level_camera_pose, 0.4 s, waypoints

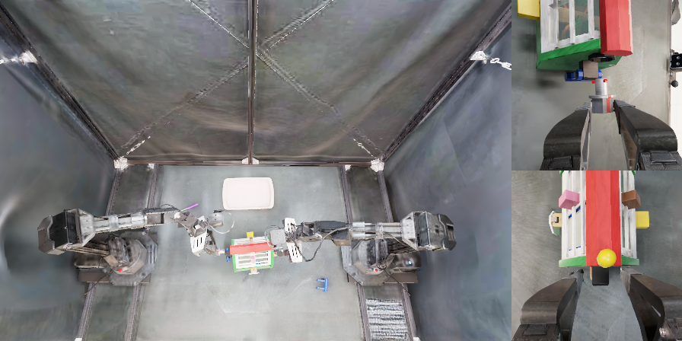R 101 1106 231, -56 82 -6, -12 0 99, 37. L -118 1103 215, 55 75 -36, 11 -50 -86, 21. Camera 1243, 2 90 44, 100 -3 0
R525777308444582494488500599037 L471776304555575464511450414021

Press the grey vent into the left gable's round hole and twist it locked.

R525776308443582494488499599038 L475776303556574463510450414000
